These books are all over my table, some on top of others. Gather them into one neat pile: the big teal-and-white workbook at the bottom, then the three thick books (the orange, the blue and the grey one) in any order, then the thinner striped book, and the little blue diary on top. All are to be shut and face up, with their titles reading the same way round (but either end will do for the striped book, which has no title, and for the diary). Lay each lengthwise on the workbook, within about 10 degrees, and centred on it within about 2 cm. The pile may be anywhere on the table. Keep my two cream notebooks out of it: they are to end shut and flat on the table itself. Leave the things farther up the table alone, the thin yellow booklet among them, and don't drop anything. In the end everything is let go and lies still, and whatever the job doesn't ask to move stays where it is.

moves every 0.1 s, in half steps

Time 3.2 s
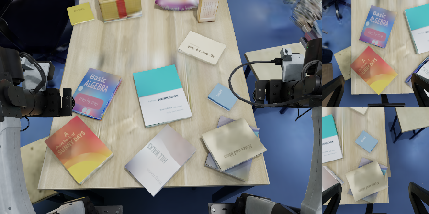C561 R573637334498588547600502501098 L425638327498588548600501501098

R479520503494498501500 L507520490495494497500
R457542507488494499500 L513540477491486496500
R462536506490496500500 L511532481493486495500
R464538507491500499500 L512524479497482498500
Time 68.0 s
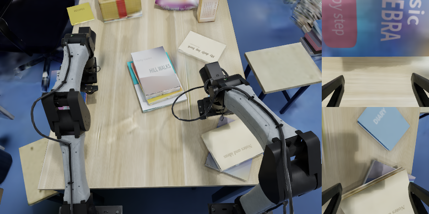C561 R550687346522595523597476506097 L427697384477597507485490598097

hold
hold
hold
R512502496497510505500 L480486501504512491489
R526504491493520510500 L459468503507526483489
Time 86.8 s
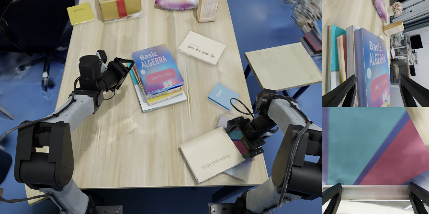C561 R562704321466593490538504408097 L470674386552539576550414511064

R419494462497526508500
R417494463497528508500
R417496463496530509500
R422498466494530508500
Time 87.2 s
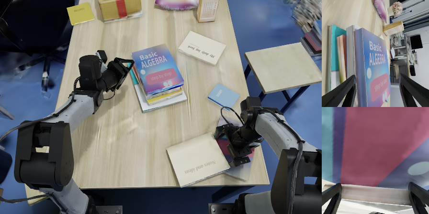C561 R550704315465593494530506405097 L470674386552539576550414511064

R429498469493530507500
R441510477493526507500
R451522479493524507500
R457526481491520506500
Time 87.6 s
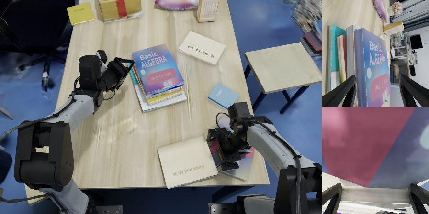C561 R543704314463593501520509402097 L470674386552539576550414511064

R459530475488516507500
R455532467484514506500
R450532459481514506500
R500500500500500500500
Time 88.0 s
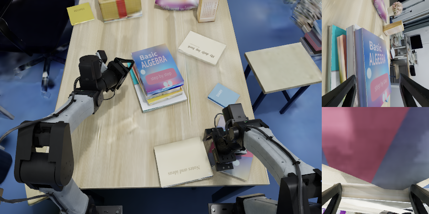C561 R538705314462592504516511402097 L470674386552539576550414511064

R500500500500500500500
R510490517
R499490516506496499500
R500490514
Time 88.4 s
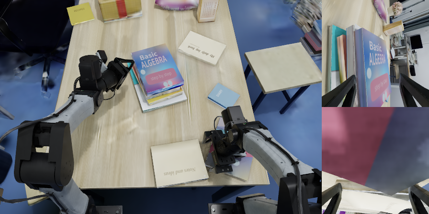C561 R539705313462592502516509402097 L470674386552539576550414511064

R515482517
R528474519
R526474522507498500500
R524462526510496500500
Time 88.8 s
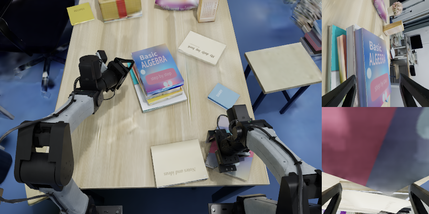C561 R542704313462593502516508402097 L470674386552539576550414511064

R525448524507496500500
R519442525510498500500
R511446527512498501500
R505462521510498500500
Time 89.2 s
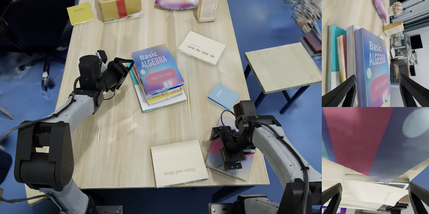C561 R545698313462593502516509402097 L470674386552539576550414511064

R504474519507498500500
R503482517
R503482517
R503484517
